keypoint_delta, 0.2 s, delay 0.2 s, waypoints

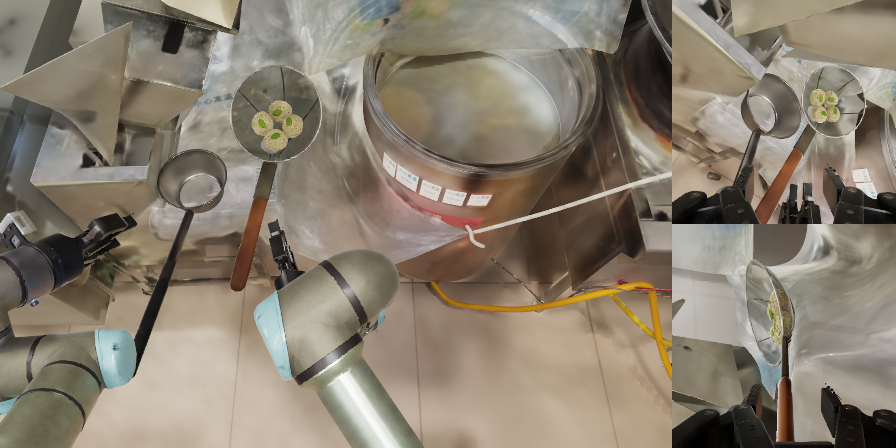R -156 1009 475, -29 -3 96, 12 99 6, 52. L -389 767 361, 33 67 66, 71 -64 30, 59. Camera 1681, -2 90 44, 100 2 0

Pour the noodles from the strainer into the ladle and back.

R500501500500504500499495500 L499555475511501493495500503
